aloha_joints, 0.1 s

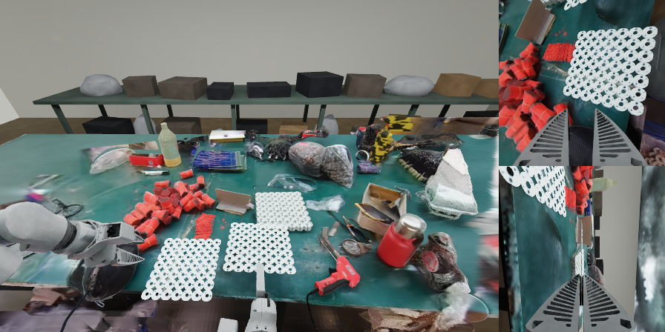R joints -83 -6 -54 -101 -93 -57 -14, 378 -6 83, 98 -5 -18, 17 -2 98, 2. L joints 83 54 -26 -126 18 23 -68, 434 371 95, 44 -19 -88, -89 -21 -40, 44. Base. Camera 51 25 666, 83 0 -55, -1 -100 0
[1.451, 0.935, -0.461, -2.205, 0.313, 0.401, -1.182, 0.36, -1.453, -0.098, -0.944, -1.766, -1.623, -0.991, -0.250, 0.02, 0.000, 0.000, 0.000]

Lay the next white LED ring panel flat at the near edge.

[1.289, 1.144, -0.338, -2.027, 0.102, 0.491, -1.204, 0.38, -1.460, -0.095, -0.950, -1.708, -1.584, -0.974, -0.322, 0.00, 0.000, 0.000, -0.001]
